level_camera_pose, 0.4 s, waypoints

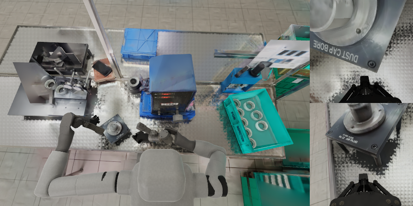R -158 1092 181, -86 50 9, 26 27 93, 0. L -409 1082 284, 20 96 20, -51 28 -81, 0. Camera 1145, -1 93 37, 100 1 0
R461773295414550509526527593000 L398771321520596520449528419000

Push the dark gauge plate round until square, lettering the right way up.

R458773317414550512528526593000 L399773299525594525463533413000
